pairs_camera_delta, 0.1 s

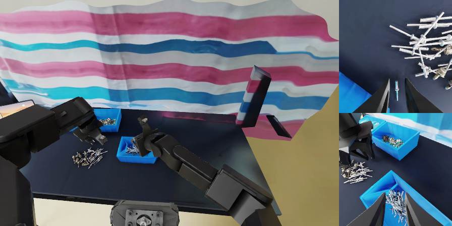R -128 101 920, -67 -5 74, 70 -39 60, 27. L -317 115 999, 2 64 77, -64 59 -48, 21. Camera 883, 3 -62 -79

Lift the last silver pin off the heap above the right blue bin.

R: position x=+0 y=+0 z=+0 rotation rx=+0.0 ry=-0.1 rz=+0.0 grip=+1 | L: position x=-1 y=+3 z=+6 rotation rx=-0.1 ry=-0.4 rz=-0.3 grip=+1
